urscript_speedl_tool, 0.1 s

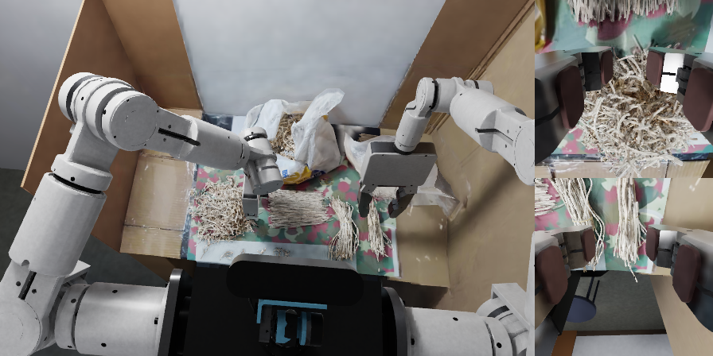R 333 1134 361, 3 97 -23, 100 -4 -6, 70. L -22 1233 407, 0 100 0, -11 0 -99, 49. Camera 1266, 2 93 38, 100 -2 0

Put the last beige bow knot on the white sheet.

speedl(in_tool([0.000, 0.000, 0.000, 0.00, 0.00, 0.00]), a=5) # right
rq_move(79) # right
speedl(in_tool([-0.005, 0.006, 0.007, 0.00, 0.00, 0.00]), a=5) # left
rq_move(125) # left
